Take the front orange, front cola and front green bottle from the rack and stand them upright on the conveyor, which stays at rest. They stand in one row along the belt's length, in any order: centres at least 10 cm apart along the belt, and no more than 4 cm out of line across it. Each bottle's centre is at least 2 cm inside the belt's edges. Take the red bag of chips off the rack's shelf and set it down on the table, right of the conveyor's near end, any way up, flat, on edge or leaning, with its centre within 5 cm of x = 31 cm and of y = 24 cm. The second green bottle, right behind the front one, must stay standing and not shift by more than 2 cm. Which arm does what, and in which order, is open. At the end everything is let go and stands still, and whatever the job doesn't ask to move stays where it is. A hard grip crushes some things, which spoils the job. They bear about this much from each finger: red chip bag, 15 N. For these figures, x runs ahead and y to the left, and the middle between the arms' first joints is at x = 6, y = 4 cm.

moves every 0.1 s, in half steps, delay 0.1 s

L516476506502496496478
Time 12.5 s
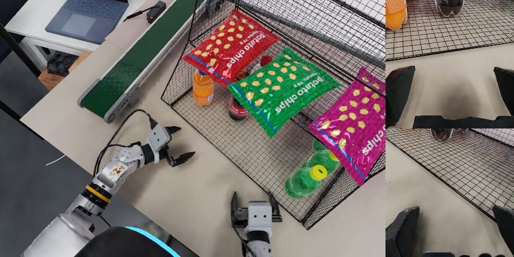C564 R538666284505535593599488499082e516647200 L495664319584532544548495412082e435643259

L535450513507492493478
L555420519511488488488
L562408522513486487500
L564406520514484488500
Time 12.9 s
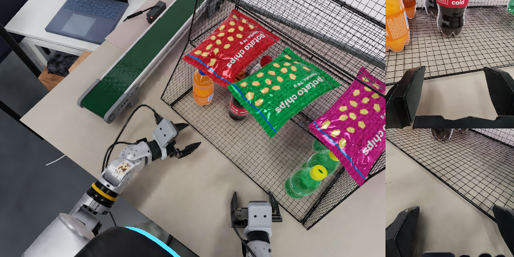C564 R538666284505535593599488499082e516647200 L502655322583525550552496415061e439644261

L562406522512484490500
L564408520512484490500
L562410522512484490500
L553426518512486492500
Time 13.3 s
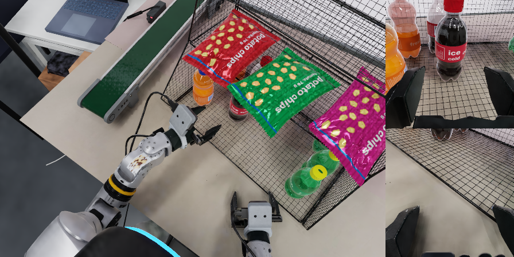C564 R538666284505535593599488499082e516647200 L515637327578513561561498421061e451644267

L543436515510488493500
L526466507505492497500
L514486503
L504496499
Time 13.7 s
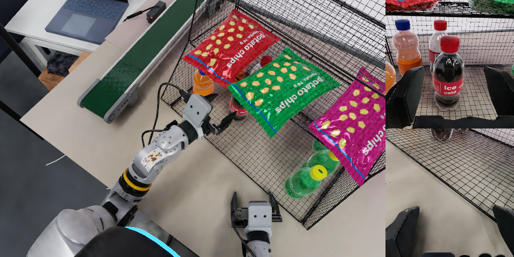C564 R538666284505535593599488499082e516647200 L520630329575509566566498425061e458642270

L506494498
L506492498
L506492498
L506494498
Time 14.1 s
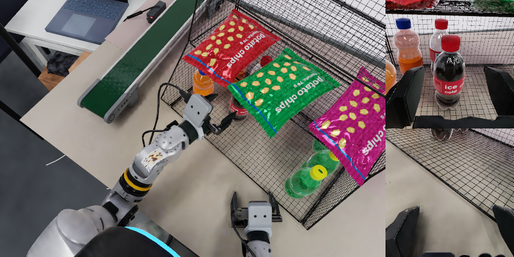C564 R538666284505535593599488499082e516647200 L520629329575509566566499425061e458642270

L504496499
hold
hold
hold
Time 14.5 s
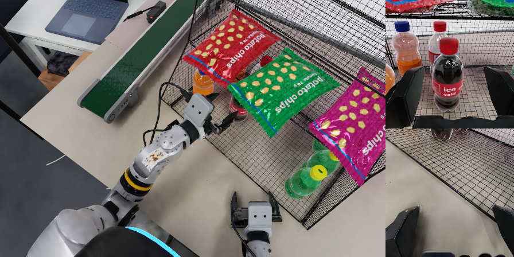C564 R538666284505535593599488499082e516647200 L520629329575509565566499425061e458642270

hold
L475500516500490500500
L448498534499482503500
L450498533499482503500
L445498536498480501500
L447500532497480499500
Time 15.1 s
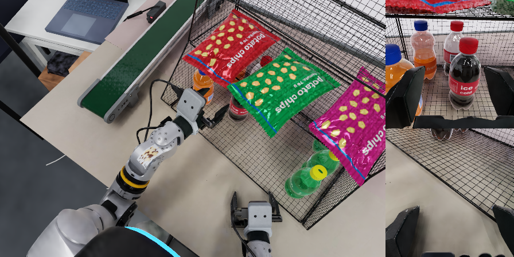C564 R538666284505535593599488499082e516647200 L514628333569510571572500430061e457642271

L444498535498480501500
L450498530498482501500
L464500521498488501500
L472500516500490500500
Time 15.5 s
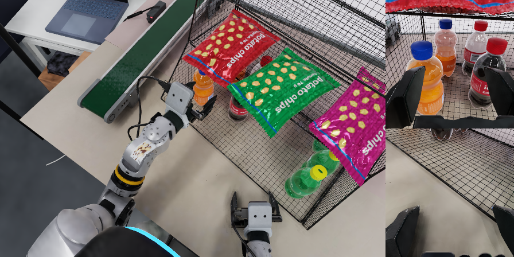C564 R538666284505535593599488499082e516647200 L506628338561511578579500438061e456642271

L474498515500492500500
L477498515500492500500
L477500513498492501500
L479502511498492501500
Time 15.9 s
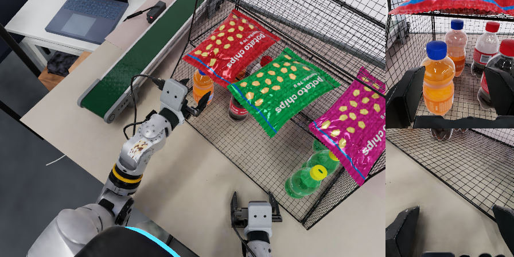C564 R538666284505535593599488499082e516647200 L502628341557512581582500442061e455642272

L482500512500494500500
L482496512502494499500
L485496510
L490496507
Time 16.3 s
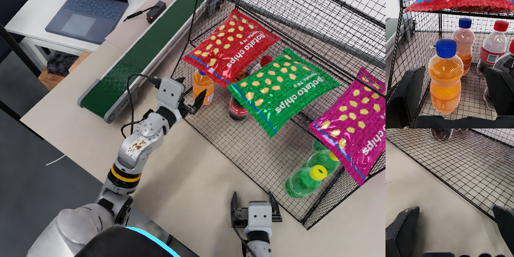C564 R538666284505535593599488499082e516647200 L500628342555512583584499445061e455642272

L493498504
L495498503
L495498503
L495498503
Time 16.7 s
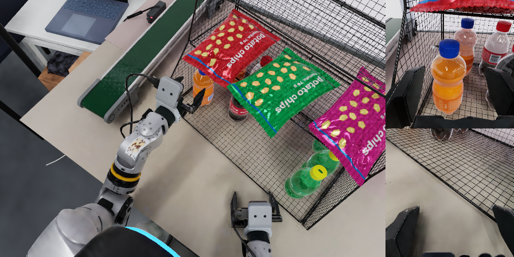C564 R538666284505535593599488499082e516647200 L500628343554512583584499445061e455642272

hold
hold
hold
hold
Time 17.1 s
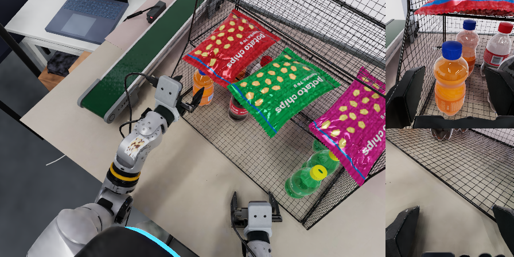C564 R538666284505535593599488499082e516647200 L499628343554511584584500446061e455641273

hold
L513504520
L527508542
L538508559
L537510557
L527510542
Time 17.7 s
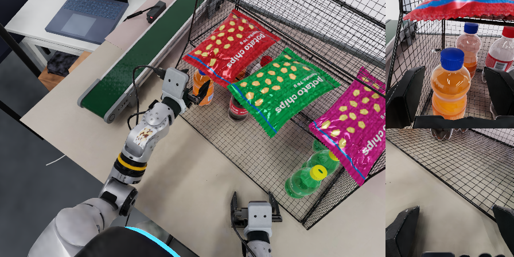C564 R538666284505535593599488499082e516647200 L504629350554511583584498446061e458639276

L522508533
L521502529
L521498529
L514496517501500502460
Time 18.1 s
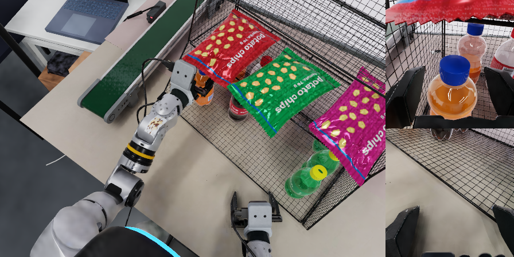C564 R538666284505535593599488499082e516647200 L507631356554512583584498446061e461635280

L507496507501500502460
L504490502503500501460
L504490502503500501470
L506490501503500501470
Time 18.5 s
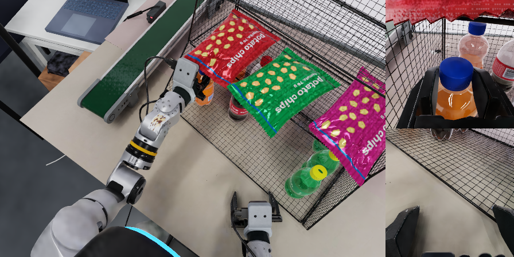C564 R538666284505535593599488499082e516647200 L508632358554513583584498446031e462634281

L504490499503500501470
L504480499
L503470498
L500470493
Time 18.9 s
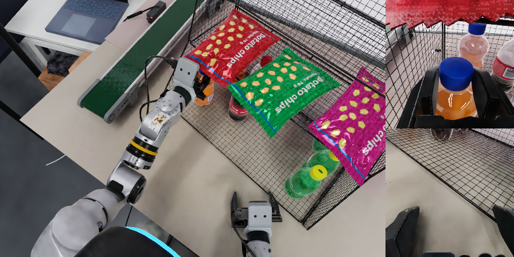C564 R538666284505535593599488499082e516647200 L508632358553515583584499446031e462634281

L496468491505500497490
L495466489507502496490
L495474492505500497490
L497480495505500497490
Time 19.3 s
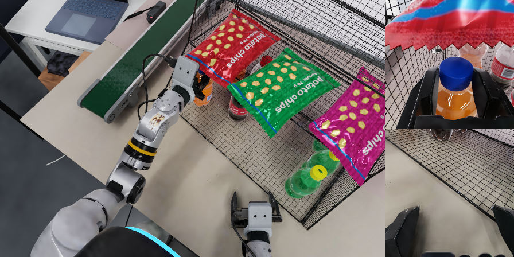C564 R538666284505535593599488499082e516647200 L507630356553516583584500446031e462634281

L501482497506502494490
L503484498504502495490
L504482499504502495490
L504480499506500494490
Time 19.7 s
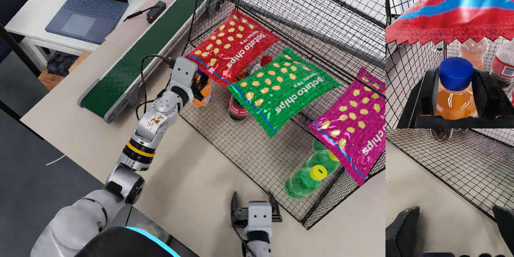C564 R538666284505535593599488499082e516647200 L507630356553516583584500446031e461634281

L503482501505500497490
L503484501505500497490
L503490501
L500496500
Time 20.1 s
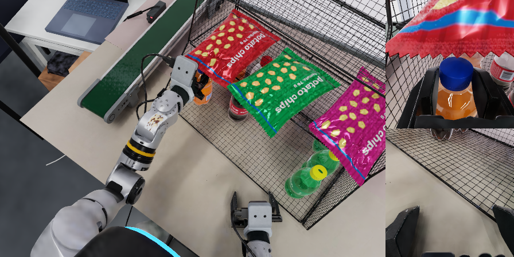C564 R538666284505535593599488499082e516647200 L507628356553513584584500446031e462634281

hold
hold
hold
hold
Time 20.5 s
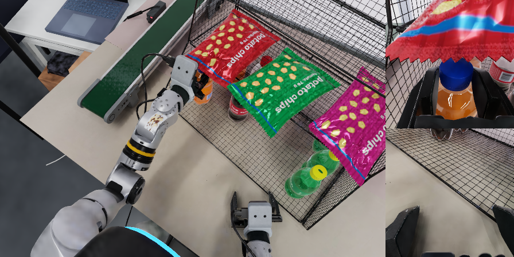C564 R538666284505535593599488499082e516647200 L507627356553513584584500446031e461635281

L481492479502498499490
L463484458503498498490
L459484453503496498490
L457482449502496496490
L452480445502496496490
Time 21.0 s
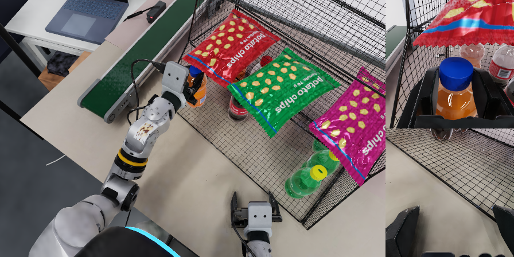C564 R538666284505535593599488499082e516647200 L501624349552509585585500448031e457638277

L443480439503496498490
L460488457
L456484466502494499490
L445482471499488498490
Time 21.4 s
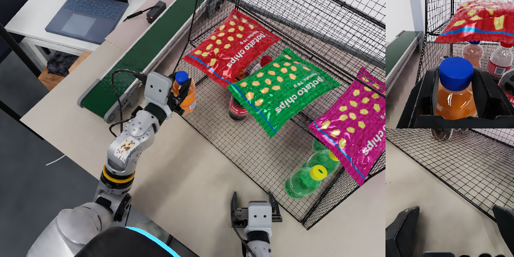C564 R538666284505535593599488499082e516647200 L494619341551505586586501449031e453641273

L429478468499484498490
L447488477497488499490
L432480494498480501490
L408468510498470501490
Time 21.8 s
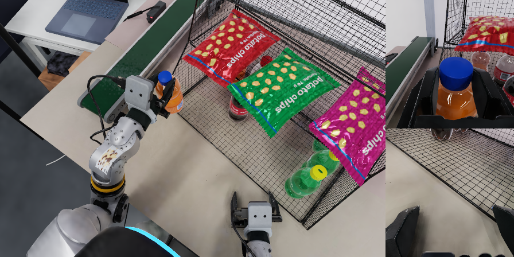C564 R538666284505535593599488499082e516647200 L484613337544502590590500456030e452641273

L404468532498466501490
L418482547496468501490
L430498558493472500490
L452508543491480501490
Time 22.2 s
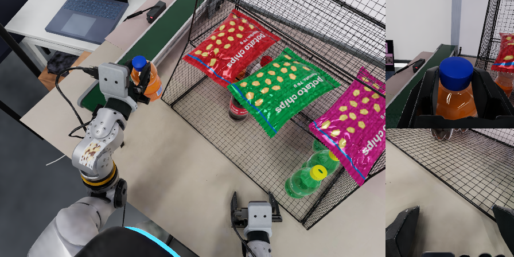C564 R538666284505535593599488499082e516647200 L470605343527499596596500473030e451637279

L459512553494480502490
L468512564494482502490
L463510582495478503490
L472512559497482502490
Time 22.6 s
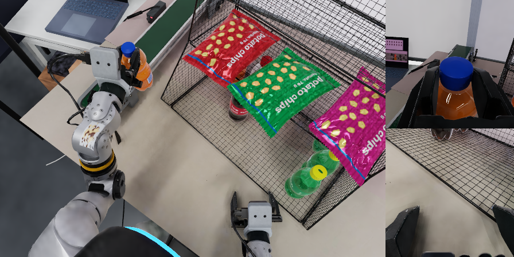C564 R538666284505535593599488499082e516647200 L464604351518500598598499482030e451635282

L483518561495488503490
L488518570495492503490e493476522
L489514586495494503490
L493516562
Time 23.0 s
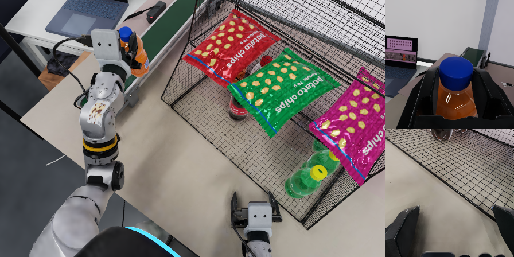C564 R538666284505535593599488499082e516647200 L461604365510500600600499490030e451630286

L500520562
L504520569
L502514580
L498518559
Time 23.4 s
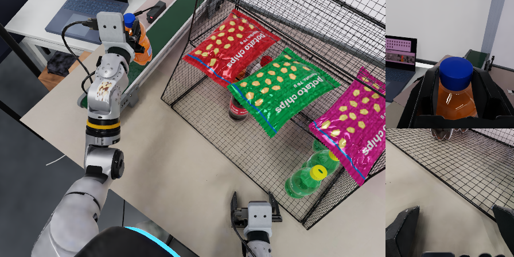C564 R538666284505535593599488499082e516647200 L462605376510501599599497490030e452623291

L500520550499498506490
L499516546
L499508546
L498512537
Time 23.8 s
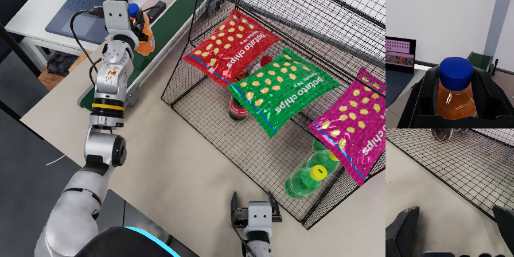C564 R538666284505535593599488499082e516647200 L463607384510501599599497490030e454616294

L498512523497500507490
L497522509497500507490
L497522502
L496516501
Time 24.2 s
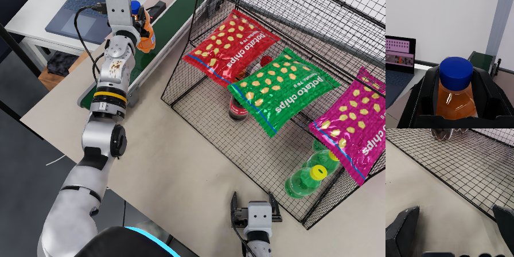C564 R538666284505535593599488499082e516647200 L463609388510502599599498490030e455610296

L498520501
L498524501
L500520500
L499514498
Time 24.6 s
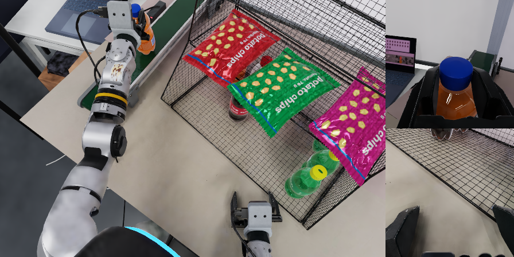C564 R538666284505535593599488499082e516647200 L463611388510502600600498490030e455610296

L499514498
L497510499
L498504501
L498504501
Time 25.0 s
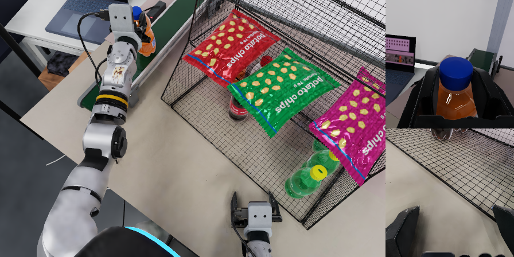C564 R538666284505535593599488499082e516647200 L463613388510502599600499490030e455611296

hold
hold
hold
L497500499499500503528
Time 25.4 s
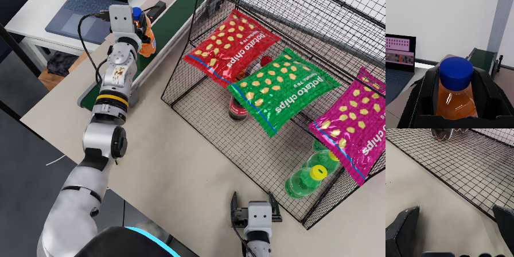C564 R538666284505535593599488499082e516647200 L463613388510502599600499490030e455611296

L497500499500500500528
L497500499498500501523
L500518500494500502505
L502518499494500502500
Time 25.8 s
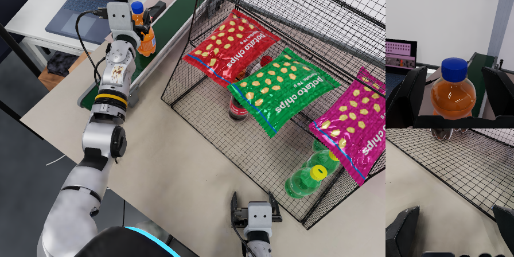C564 R538666284505535593599488499082e516647200 L463611388510500600600499490056e455611296

L502514499
L500508500
R503488498503504501477 L499508469
R507476496507506503477 L497510440
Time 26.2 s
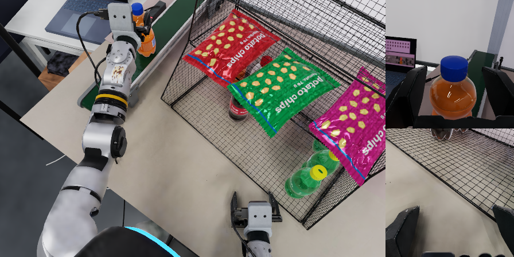C564 R538666284505535593599488499073e516647200 L463615387509503600600502491057e454615294

R508472495508508502486 L496484436
R509468492509510503500 L500476435504504492525
R509464492511510505500 L504502430499508496525
R511460491513512506500 L508520421496512498514
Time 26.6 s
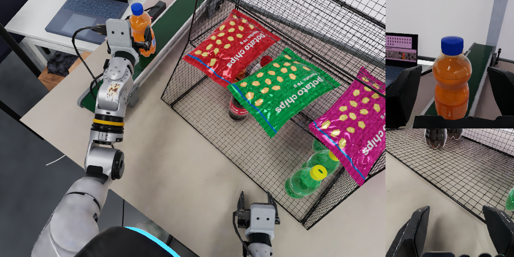C564 R539662283510531595599489494059e515647199 L462615376511503599599502489074e451626289

R508472495509508503500 L503504446501508497500
R508472495508508504500 L506508448499508496500
R510466493509510503500 L509522441495510496500
R511458491512512504500 L514536426492512498500
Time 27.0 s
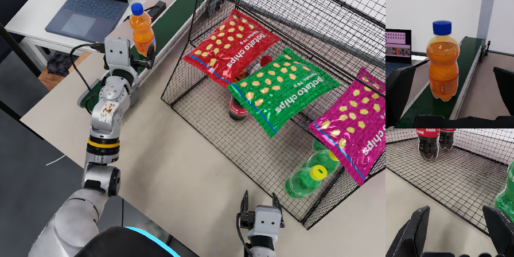C564 R541655282515525596599491487059e513647198 L464620364518505598598501482081e448635281

R507472493508508504500 L508516450497508499500
R507472493508508504500 L521516455499512498500
R509470492511510505500 L536526453496516501500
R511462491513510506500 L547536440493520500500
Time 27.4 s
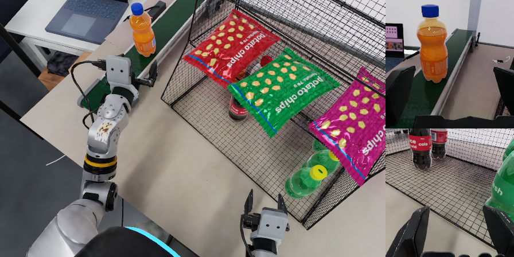C564 R542650281520521596598494481059e512647198 L467623356523507597597501477081e447639275

R507476493508508504500 L533522459496514501500
R508478495508508504500 L543520467497516499500
R510476493509508503500 L556524468496518501500
R513468494512510504500 L571532463494524502500
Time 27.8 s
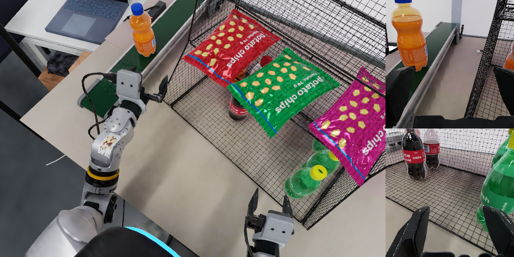C564 R544646279525516596597497476059e510647199 L475626349533509594594501467081e447642271

R508478495508508504500 L547520474497516502500
R511476495505510504500 L550520477498516501500
R516470495504512502500 L558524476496518501500
R520462494506514501500 L572530474496520501500
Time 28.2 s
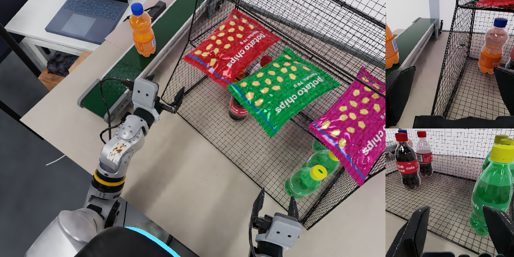C564 R547640278532511594595499468059e510648200 L487630343546511588589500454081e448643269

R514476496503508501500 L548524483495514503500
R516480495503510501500 L553520482497514502500
R521478496501512502500 L561522479497516502500
R526470495503516501500 L573528476496520501500
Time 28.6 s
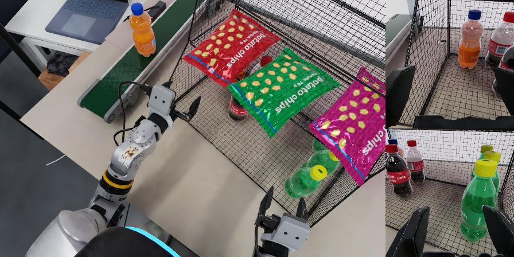C564 R550636277537510592593500462059e511648203 L496632340553513584584501446081e450643268

R517482496500510500500 L549520484497514502500
R515488497500510500500e515500509 L551520483497514502500
R518486498500510500500 L556520480497516502500
R517482501503508501500 L560522478496516501500
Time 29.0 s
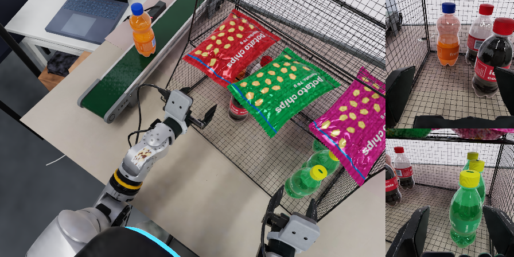C564 R554632277545509589589499455059e512649206 L507635337561515578578501438081e453643269

R515486497501508502500 L550520482497514499500
R509494499 L531514489497508499500
R507494500501504502500 L525512491497508499500
R506496501 L523510492497506499500
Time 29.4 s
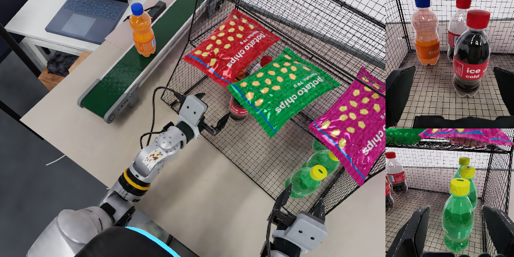C564 R557630276549508587587500451059e514648208 L515638334567516572573500432081e456643269

R506494501501504502500 L525510491497506499500
R504496502 L522508493497506499500
R503496501e512498500 L517508493
R503496501500502500500e512498497 L516508495499504498500
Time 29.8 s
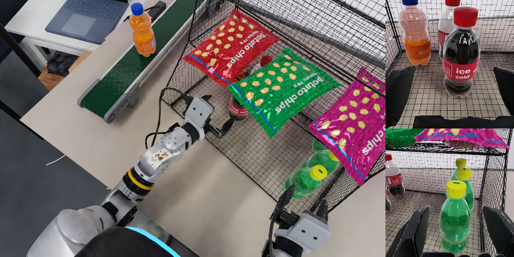C564 R559629276552508585586500448059e515648210 L519639332570517569570500429081e458642270

R501496502 L516506495500504500500
R502496503 L517506493
R501496504 L511504495497502499500
L506504498
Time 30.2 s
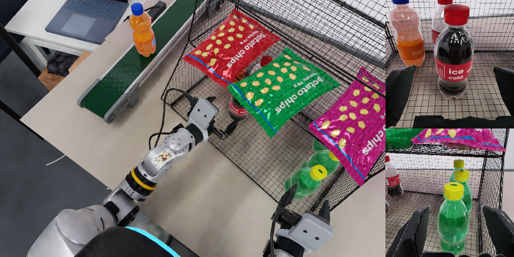C564 R559628276552508585585500448059e516648209 L522640331572517568569500427081e458642270

hold
L500504500
hold
hold
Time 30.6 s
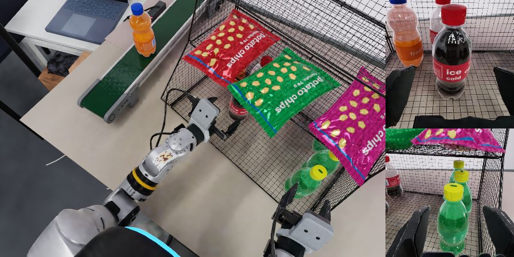C564 R559628276552508585585500448059e517648210 L522640331572517567568500427081e459642270

hold
hold
hold
hold
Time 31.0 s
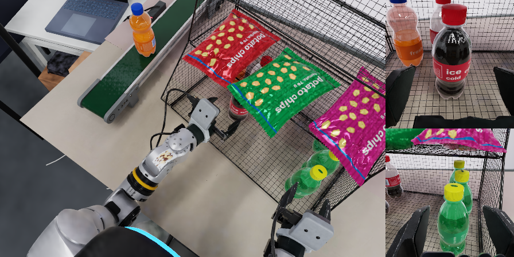C564 R559628276552508585585500448059e518648211 L522640331572517567569500427081e460642271

R510502519 L517514518
R522504538 L536528536
R533506550 L551534548
R536510551 L551540553
R525508531 L532528534
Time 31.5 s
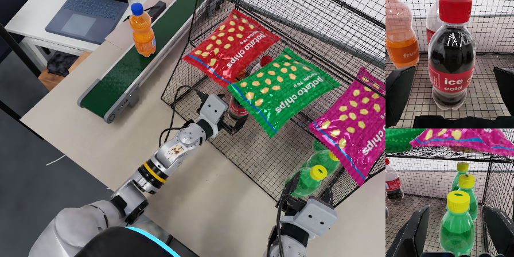C564 R562628283551508586586501449059e520647215 L529644337572518567568498427081e464639274

R521506525499504498500 L526528528
R519502526 L529522529
R516498521501502497460 L525512524503500501460
R510500508499502498460 L508510512503500501460
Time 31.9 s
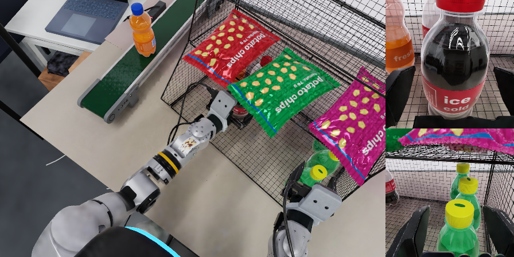C564 R566630289552509585586501448046e522646218 L535649343572518567569498427068e471633278

R504498499501502497460 L499500503503502501460
R503496501501502497472 L503498501503502501460
R503496501501502497472 L503498501503502501460
R502496499501502497472 L501498502503500501460
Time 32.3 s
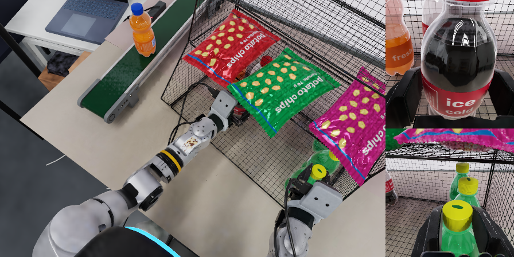C564 R567630289552509585585501448029e523646219 L535650344572517567569498427061e472632279

R502486499 L500486500
R499476498 L499474498
R495472492 L491468489
R491468482 L483464485
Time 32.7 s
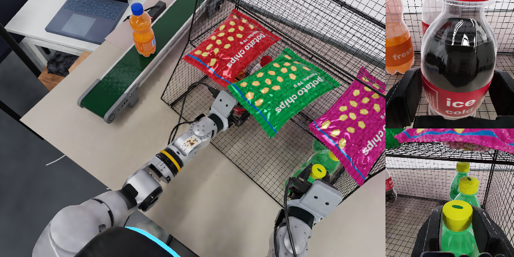C564 R566630288553511584585499447029e523646220 L534650343571520567569499427061e471633278

R492470488506498498490 L480466480504502495490
R494478494506498498490 L485466481506502494490
R497486499 L489466483507502493490
R498482501507498496490 L494466487507502493490
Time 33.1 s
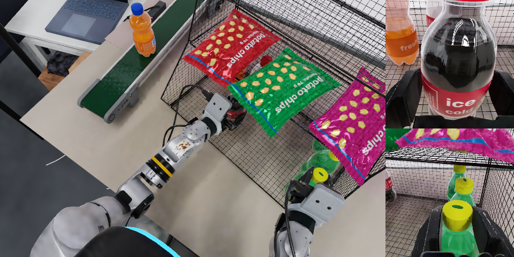C564 R566628286553511584585499447029e523645220 L530649339571522567569500427061e466637275

R498482501508498497490 L493470490507502493490
R498482501508500497490 L493472490506500491490
R497486502 L493472490506500491490
R498492501 L495472489504500492490
